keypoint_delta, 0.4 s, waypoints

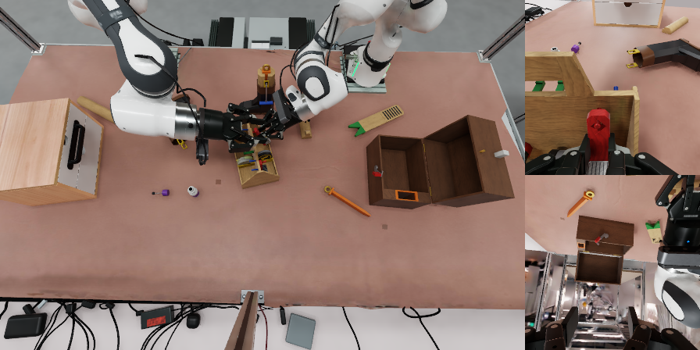R 0 562 320, 93 35 7, -9 5 99, 58. L -9 813 455, -79 59 -18, -22 0 98, 22. Camera 936, 0 95 32, 100 0 0

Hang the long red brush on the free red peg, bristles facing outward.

R500500500501499496500500505 L490503498505499477495499520
